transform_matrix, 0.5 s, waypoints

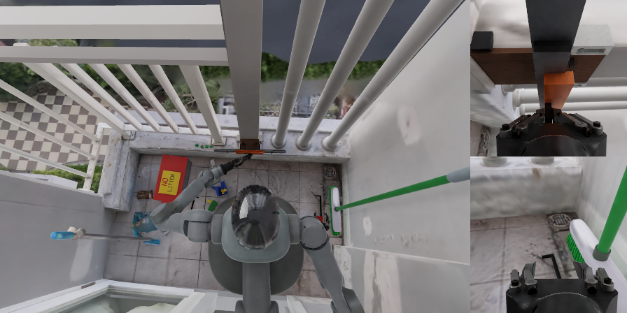R 113 -398 131, 79 -18 -58, -20 -98 3, 60. L 422 33 291, 48 -88 1, 0 1 100, 10. Camera -11 6 1834, 26 7 -96, 4 -100 -7
right matrix: 0.573 -0.205 0.793 0.113 -0.096 -0.978 -0.183 -0.398 0.814 0.028 -0.581 0.131; gripper: 0.060
left matrix: 0.877 -0.001 0.481 0.422 0.481 0.005 -0.877 0.033 -0.002 1.000 0.005 0.291; gripper: 0.010

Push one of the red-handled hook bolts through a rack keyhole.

right matrix: 0.533 -0.022 0.846 0.031 0.044 -0.998 -0.053 -0.415 0.845 0.065 -0.531 0.043; gripper: 0.059
left gripper: 0.000
